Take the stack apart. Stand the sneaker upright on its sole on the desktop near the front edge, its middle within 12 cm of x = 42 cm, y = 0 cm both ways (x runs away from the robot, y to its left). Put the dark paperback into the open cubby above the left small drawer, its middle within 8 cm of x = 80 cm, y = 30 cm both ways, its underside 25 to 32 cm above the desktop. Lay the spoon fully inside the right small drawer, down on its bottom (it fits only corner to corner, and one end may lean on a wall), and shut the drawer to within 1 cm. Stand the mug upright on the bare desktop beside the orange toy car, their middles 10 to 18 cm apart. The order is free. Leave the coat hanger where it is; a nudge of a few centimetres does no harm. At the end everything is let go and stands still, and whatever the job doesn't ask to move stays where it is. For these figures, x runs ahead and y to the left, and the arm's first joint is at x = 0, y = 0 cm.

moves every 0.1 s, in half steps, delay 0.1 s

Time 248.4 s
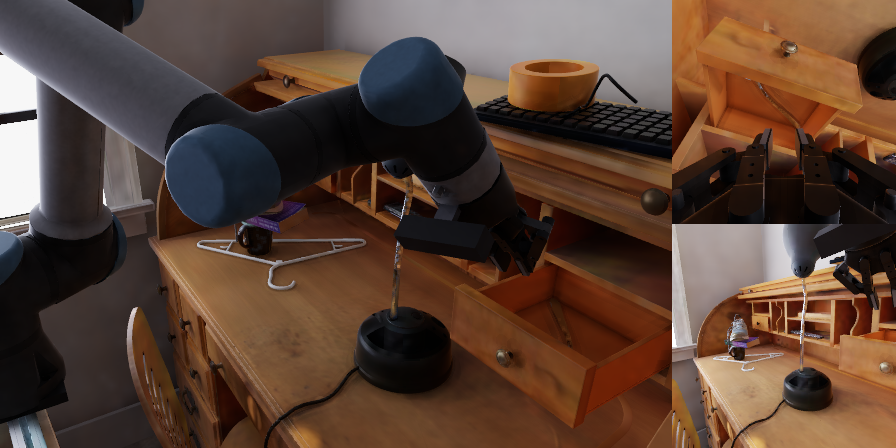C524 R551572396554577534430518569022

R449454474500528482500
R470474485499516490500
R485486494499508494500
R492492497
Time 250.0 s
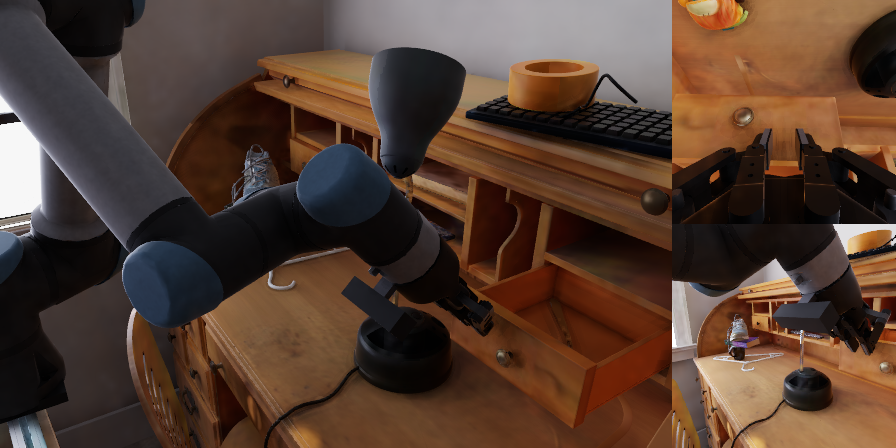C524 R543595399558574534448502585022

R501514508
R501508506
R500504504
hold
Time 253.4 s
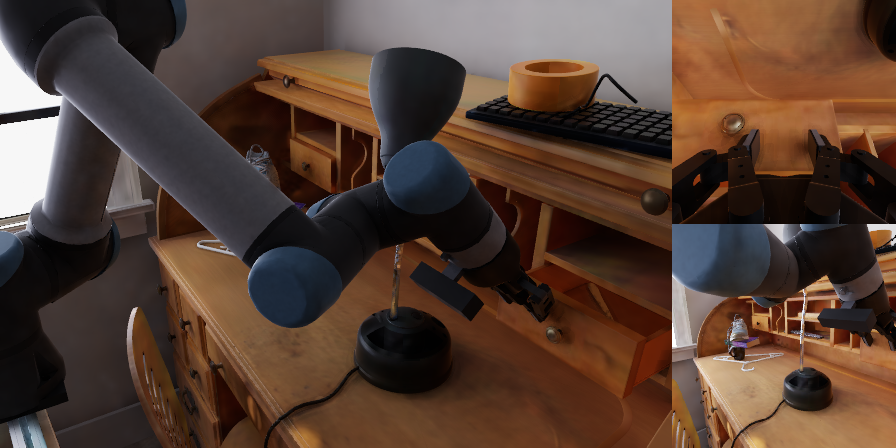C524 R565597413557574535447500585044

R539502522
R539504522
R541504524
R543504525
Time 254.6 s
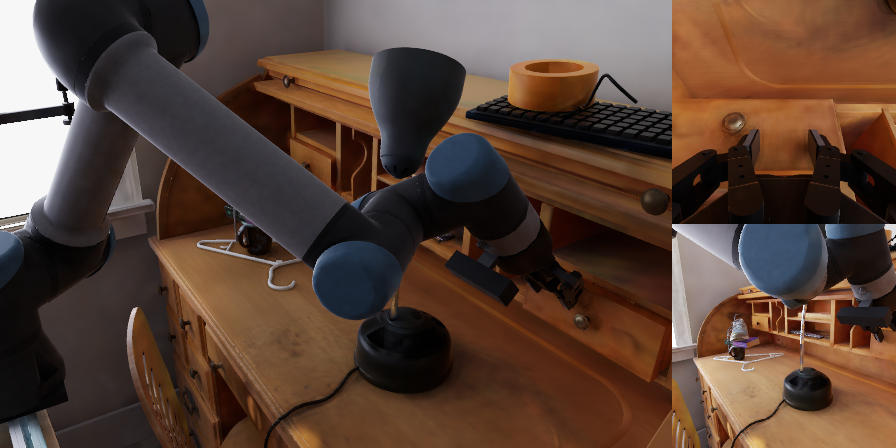C524 R575596419557574535447500585044

R385418443500500502500
R362406439500498504500
R388426452
R380422455502498504500
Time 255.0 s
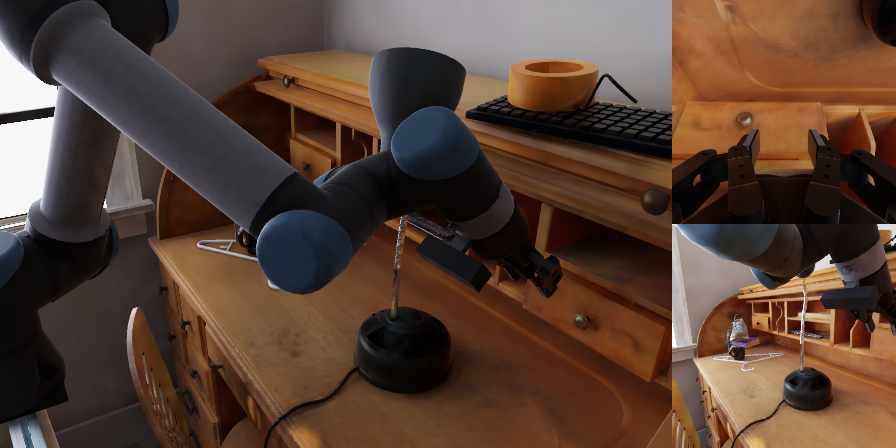C524 R563587413557575535447500585044

R374418456502496504500
R362410451503496506500
R349402449503496506500
R381424459
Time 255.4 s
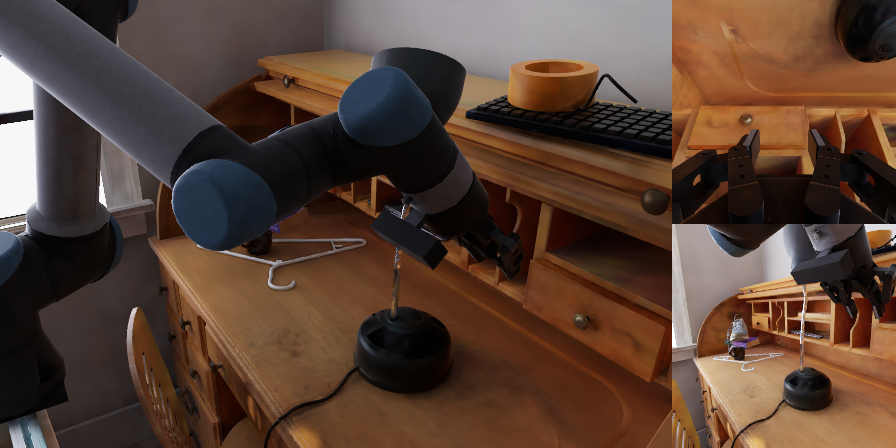C524 R549577408555575537446498584044

R377422460502496504500
R379424459
R372418456502496504500
R400436467
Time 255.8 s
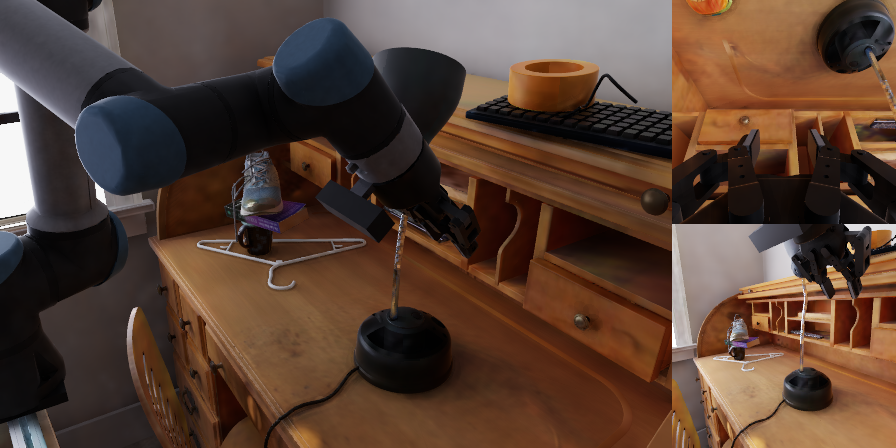C524 R533567403553576538445497583044

R429456478
R458476489
R479488494
R490496497
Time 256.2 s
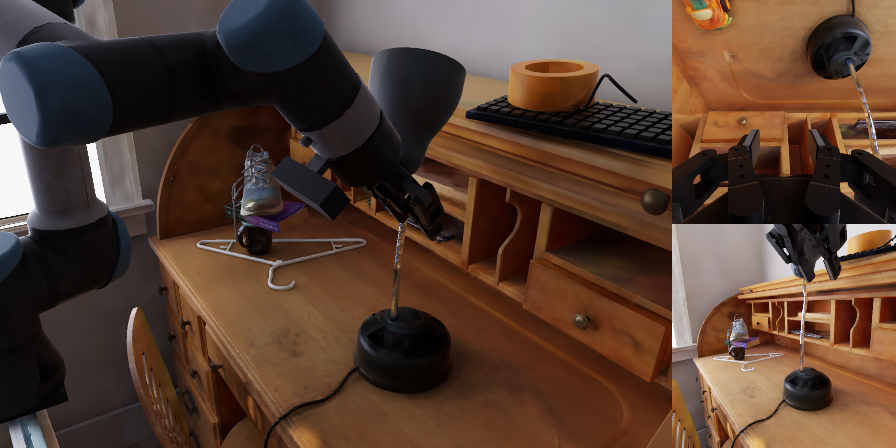C524 R523561399552576539444496583044

R496500498
hold
hold
R504502500
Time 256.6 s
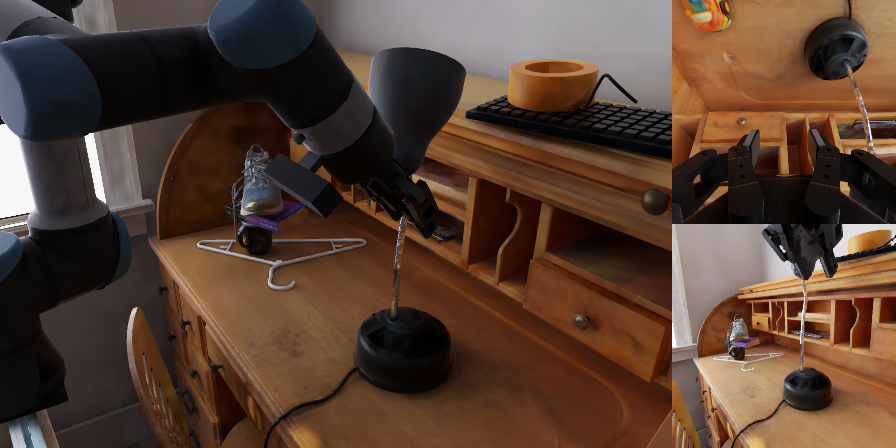C524 R522560399551576539444496583044

R504502500
R504502500
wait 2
R491500525498500504500
R455502586494498515500
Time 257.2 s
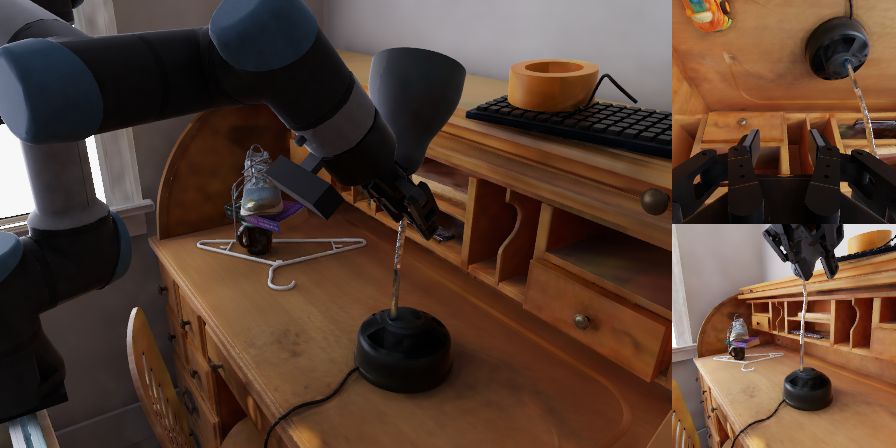C524 R523560399551576539444495583044

R400504666485496528500
R332512738476496541500
R346510707478496537500
R294518723470498540500
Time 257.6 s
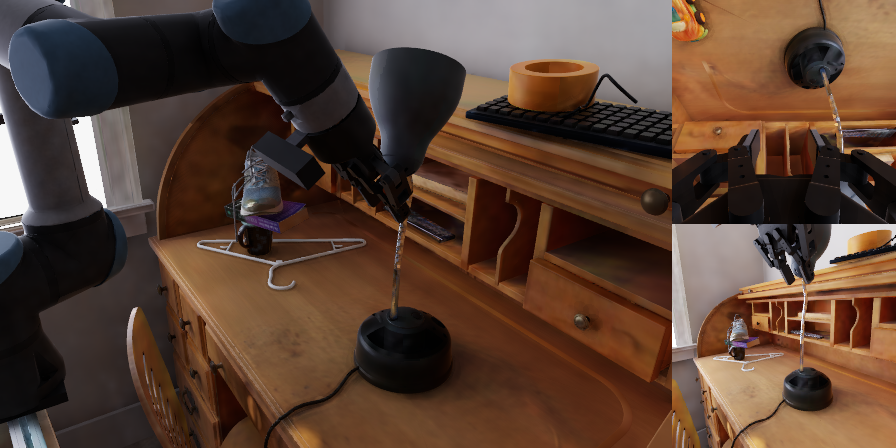C524 R513561415543583536443494582044

R337514657475498529500
R293522662467500528500
R267530647463502526500
R307526612468502520500
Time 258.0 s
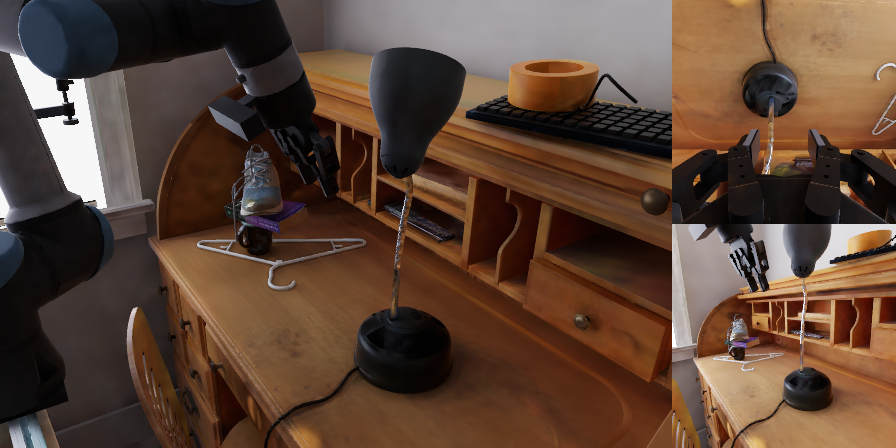C524 R492563438531592526443495582044

R307528592468502516500
R346524562473502511500
R390516539481500508500
R430510522489500505500
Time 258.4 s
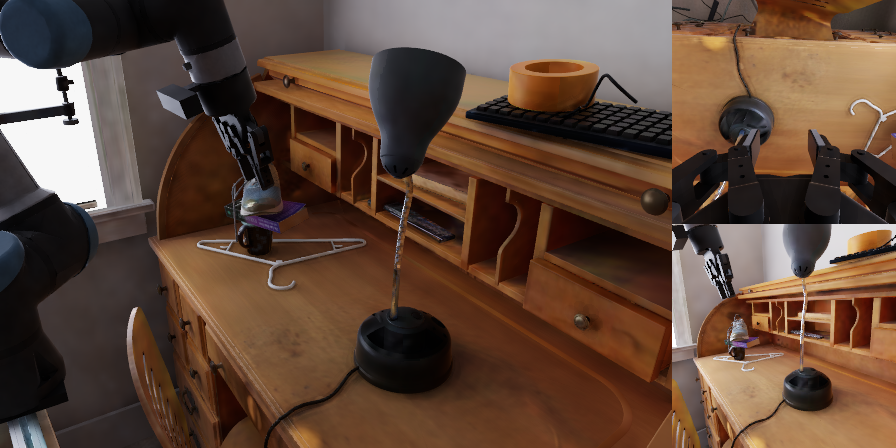C524 R469566451524596514444502583044

R461506510494500503500
R478504504
R488502501
R492502499
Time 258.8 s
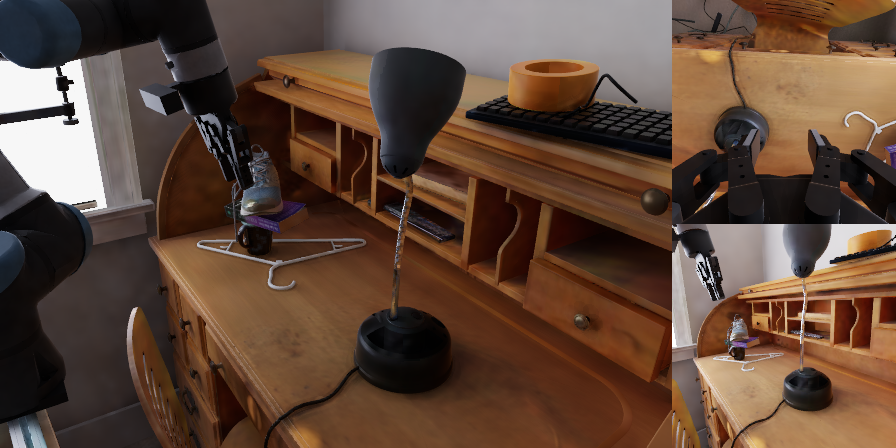C524 R463567453523597510444504583044

R494502499
hold
hold
hold
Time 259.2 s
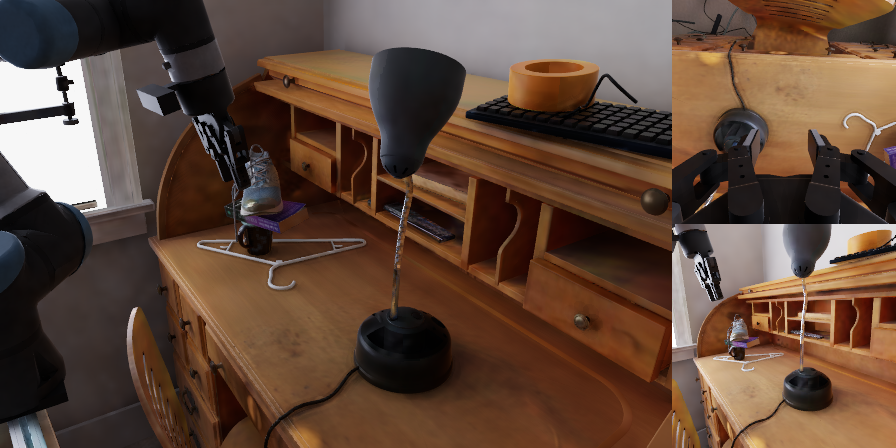C524 R462567453522597510444504583044

hold
R507496505498498500500
R514490521498492500500
R527482547496484502500
R544472584494474505500
R556466624492464505500
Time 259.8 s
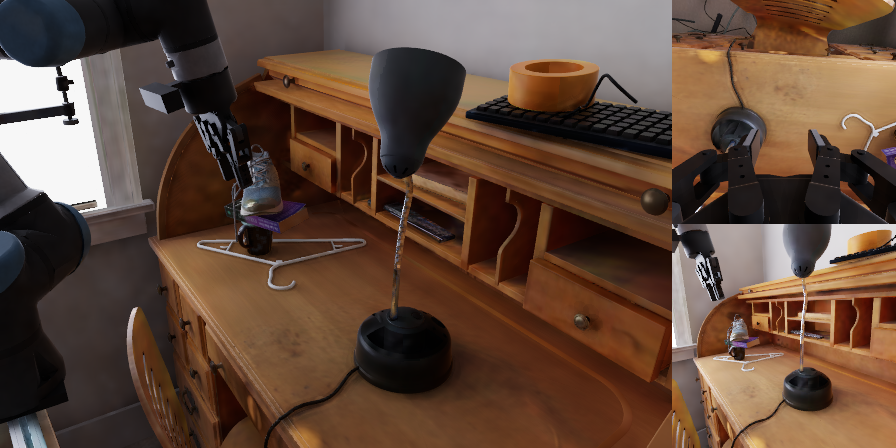C524 R463567455521597510442504581044

R568466672489454505500
R569470720487444506500
R561482769485438506500
R543490723488450503500
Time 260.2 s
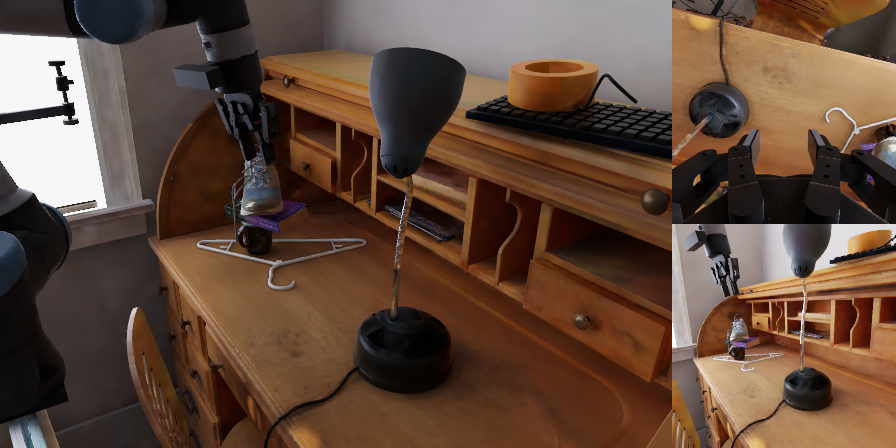C524 R470563473517598509428506569044

R523504759486446504500
R497520792486444502500
R491518741488454501500
R463534778488450499500
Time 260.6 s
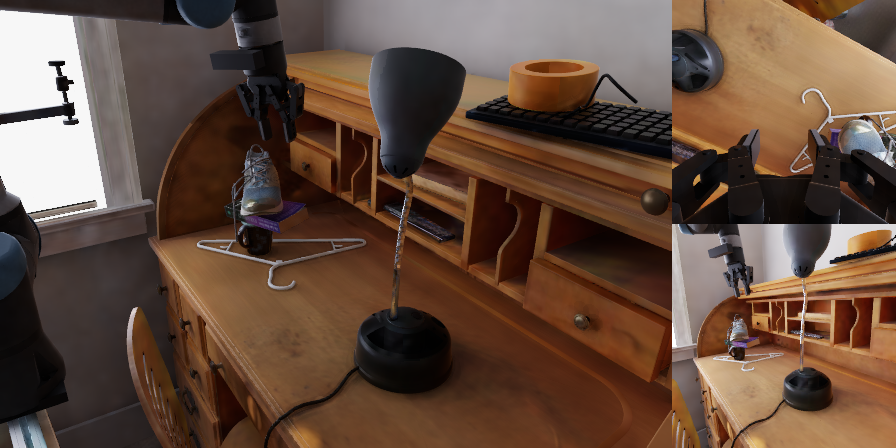C524 R474563503513599507414508551044

R465528709490462499500
R435544747490456497500
R445536687492468497500
R411552727492462497500
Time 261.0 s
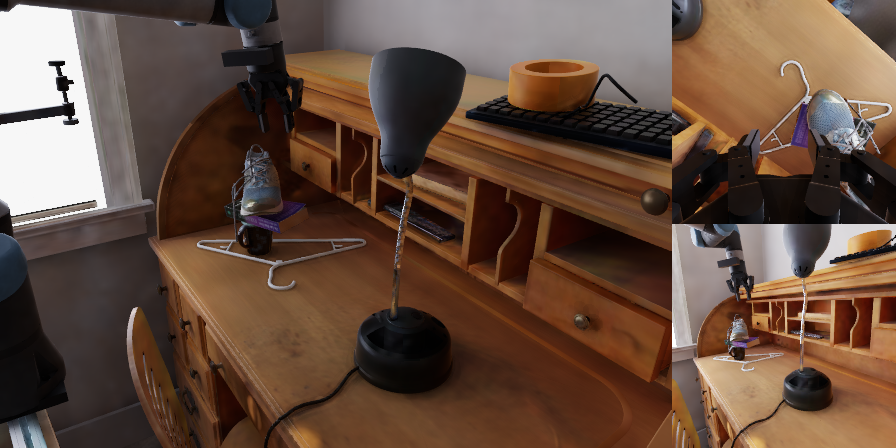C524 R470567532512599504406510533044

R379566751489458495500
R395556707492464497500
R371564714491462495500
R361566699493464495500
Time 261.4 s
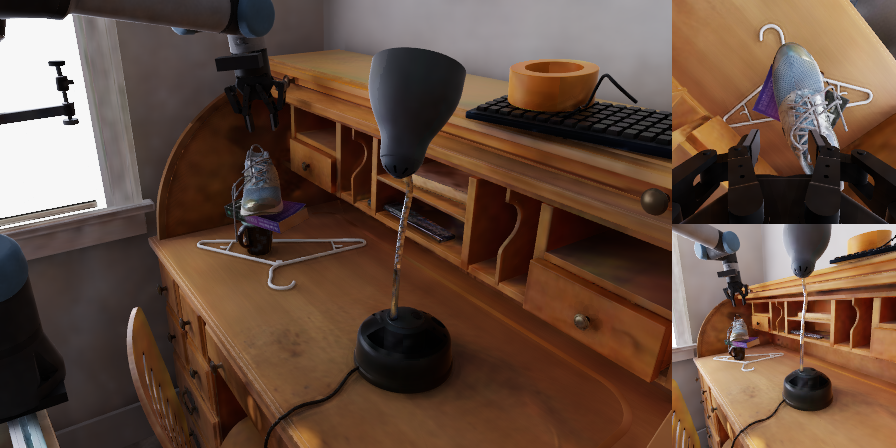C524 R458574558512599502402512518044

R363564680493468495500
R384554646496474496500
R417538600498482496500
R448524560498490498500
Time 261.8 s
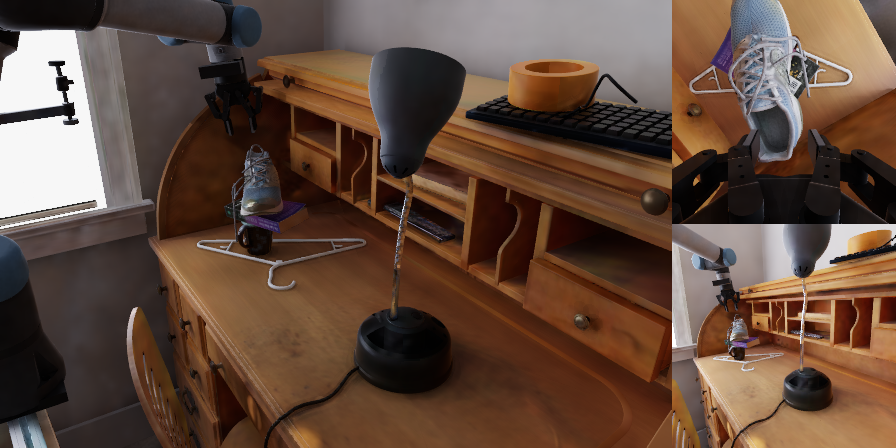C524 R443581579514599500401514504044

R474512533
R488506519
R493502511
R497502508
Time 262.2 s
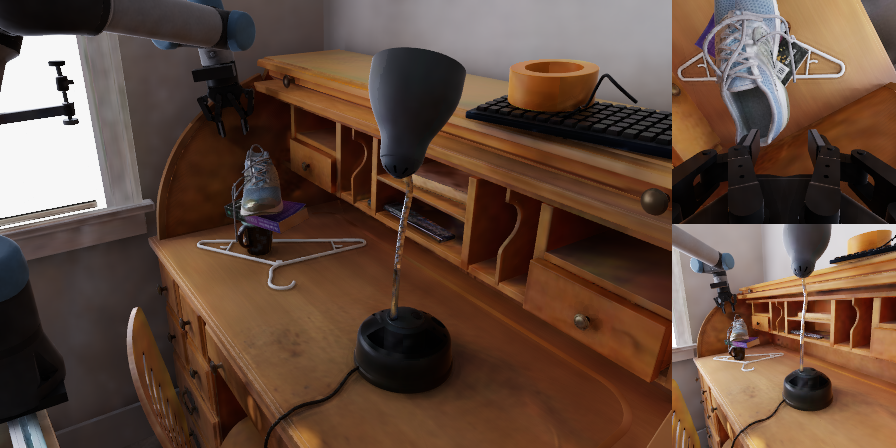C524 R438583584514599500401514501044

R499500506
hold
hold
hold
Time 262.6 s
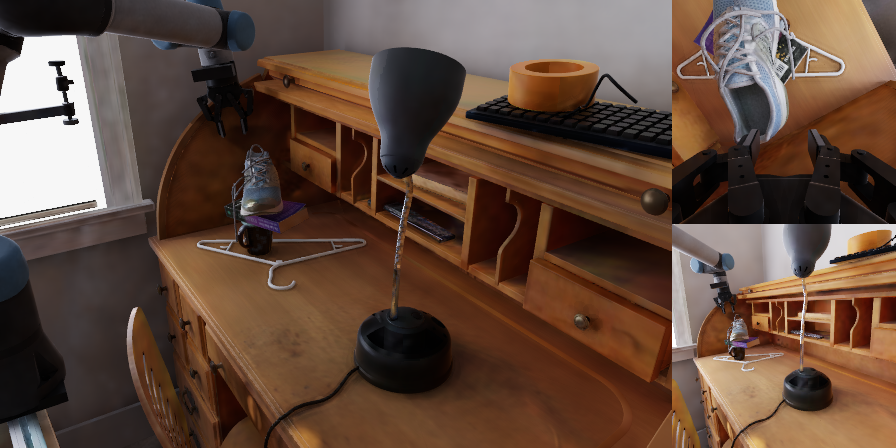C524 R438583585515599500401515501044

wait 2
R511546495500500504500
R532628482499500512500
R539670475500502516500
R536652476500502514500
R524610481499502510500
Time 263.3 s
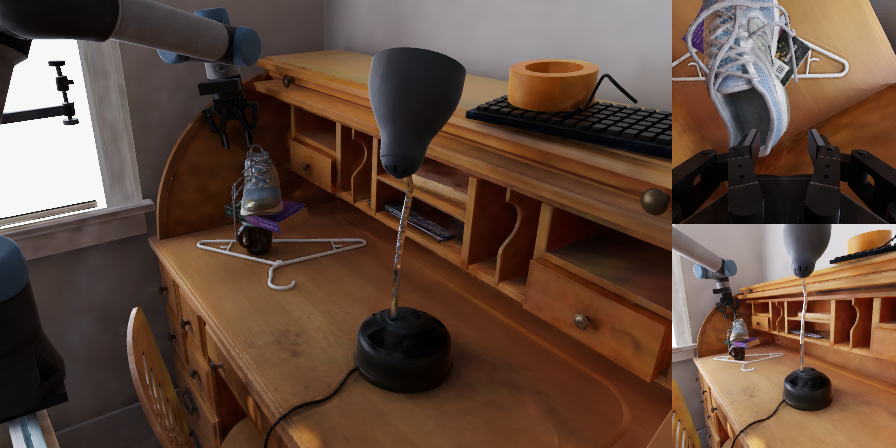C524 R441594584511599500401511501044

R515566486
R507534491
R503518494
R502510496
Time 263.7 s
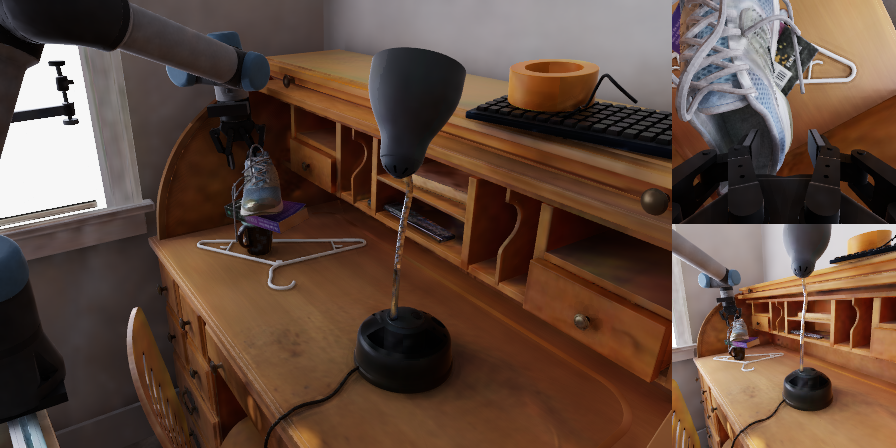C524 R443604582508600500400508501044

R502506498
R502504498
hold
hold
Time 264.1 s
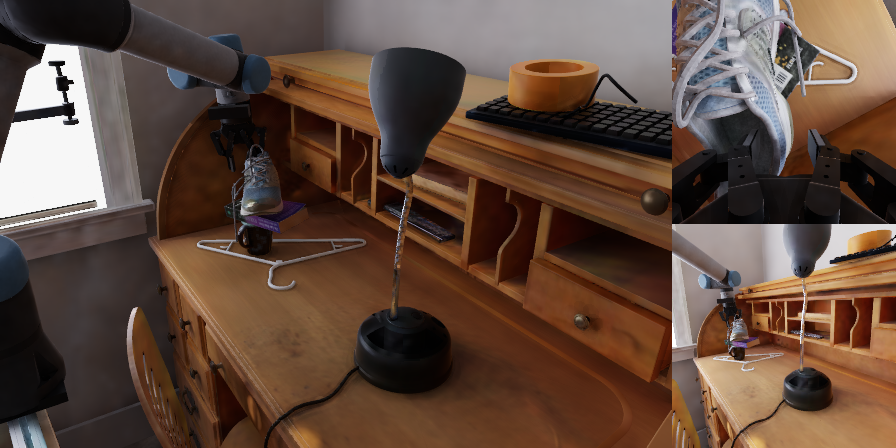C524 R443605582508600500400508501044

hold
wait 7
R498498502500500500460
R500496502500500500460
R500496502500500500460
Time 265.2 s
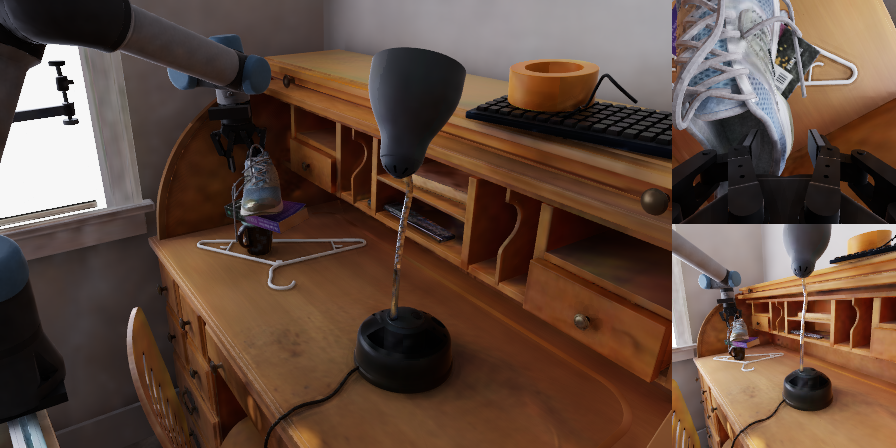C524 R443605582508600500400508501044

hold
R498498500500500500465
R498500500500500500480
R506474481504500496492
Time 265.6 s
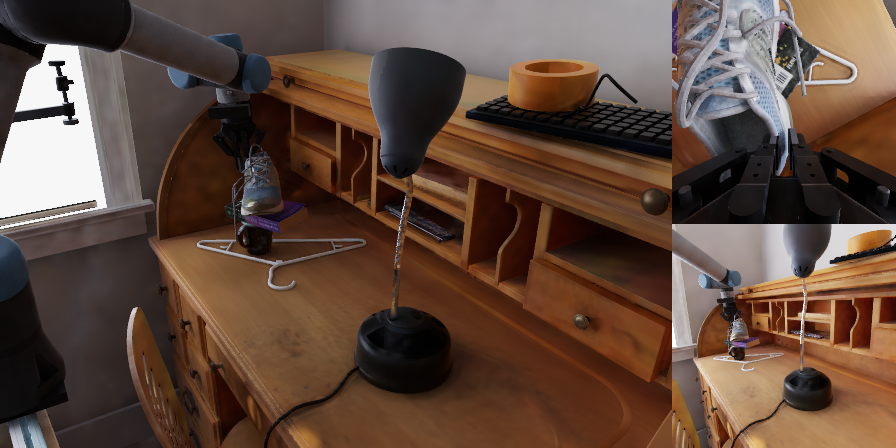C524 R443604582508600500400508501008

R514446462507500493492
R536422427515500486492
R557406399520502482492
R575396377524502479492
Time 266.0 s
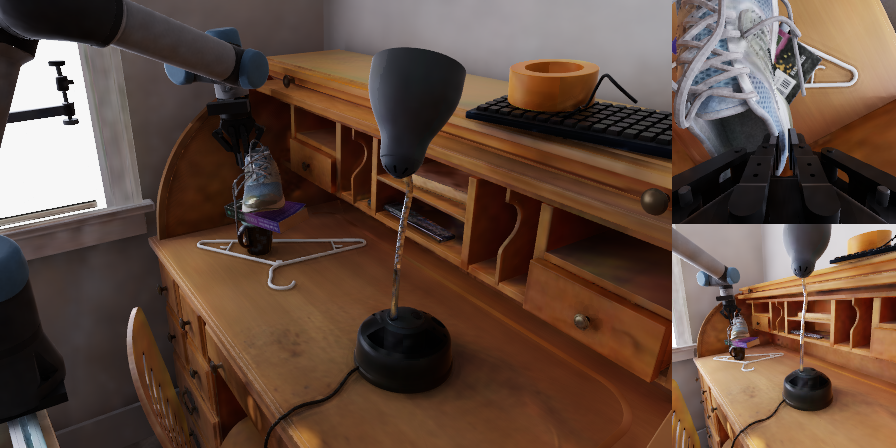C524 R445600578510599502401510502008

R563420398520502482492
R566418392520502482492
R568420390520504480492
R571414383522504479492
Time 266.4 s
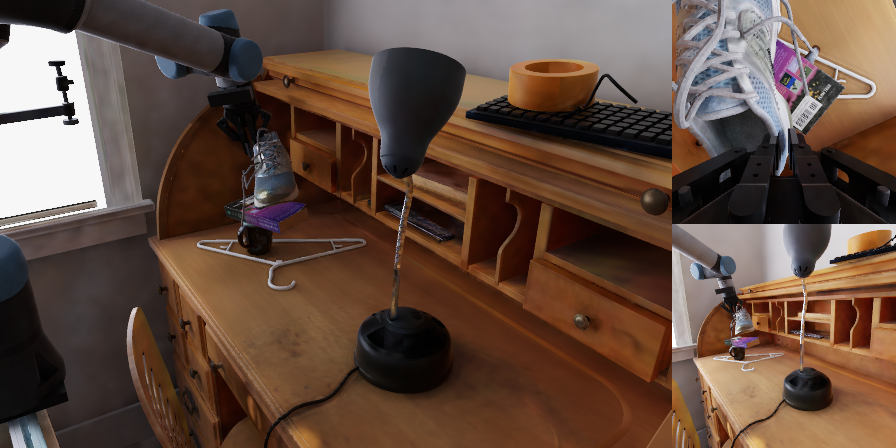C524 R453589565518598511402518504008

R558432407518502484492
R539452435513502488492
R522472461507500493492
R512486479
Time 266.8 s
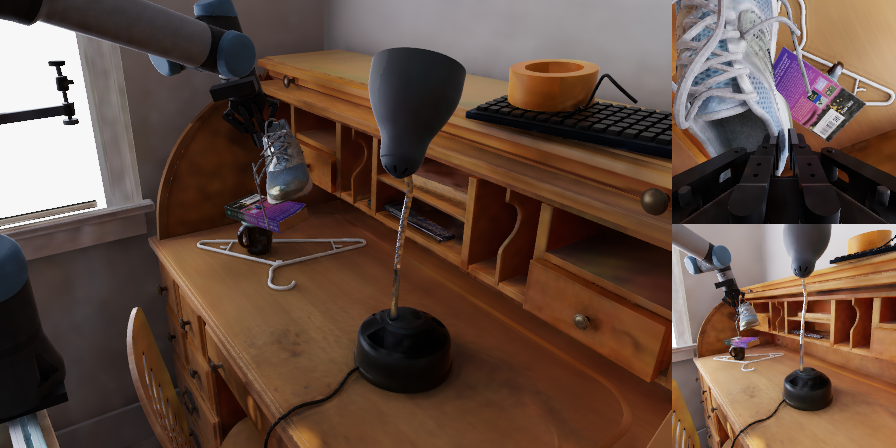C524 R460581554525595518403524506008

R507494489
R503496494
R502498496
hold
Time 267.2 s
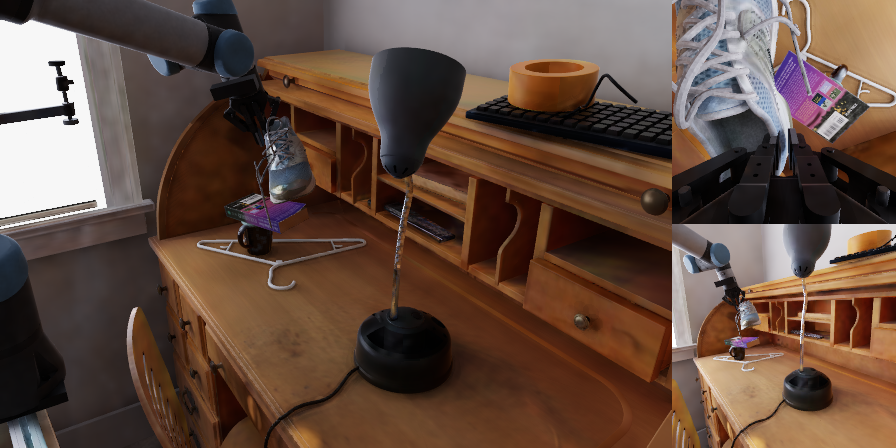C524 R461579552526595519403525507008

hold
hold
R512518485498502500492
R541566435490502503492
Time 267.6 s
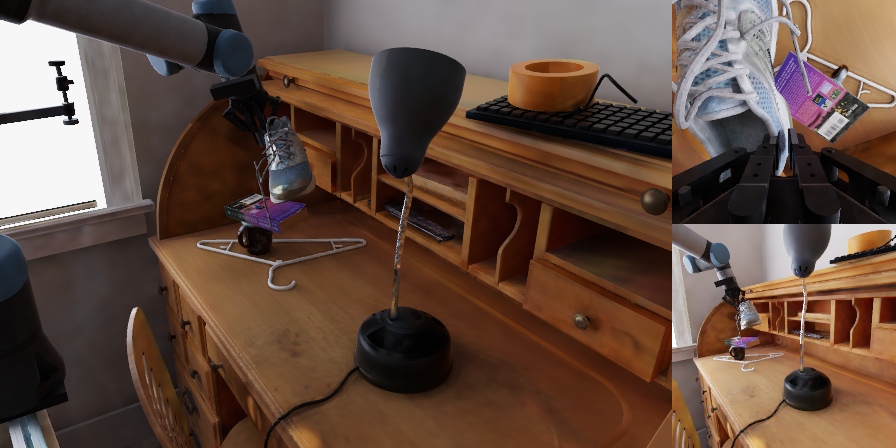C524 R461579552526595519403525507008

R573630363481504508492
R594696282472504517492
R579672306476504515492
R554630351481502512492
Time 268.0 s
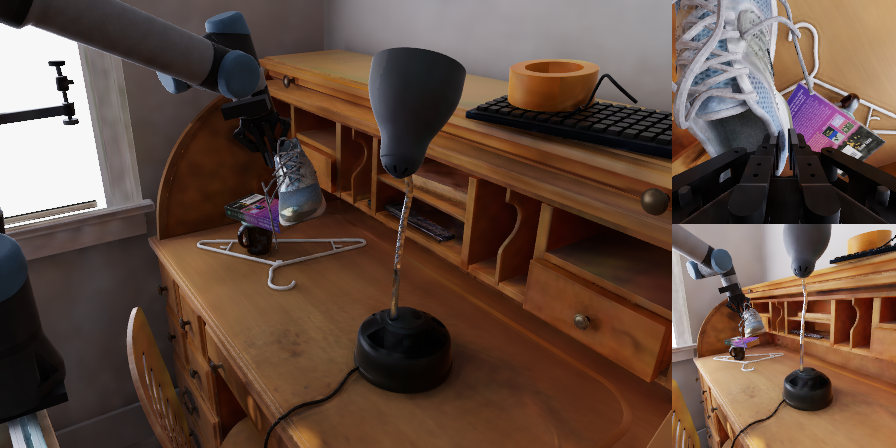C524 R468592539524596513403523506008

R542652316480504518492
R524680270479504525492
R516656301482504520492
R493670275483504526492
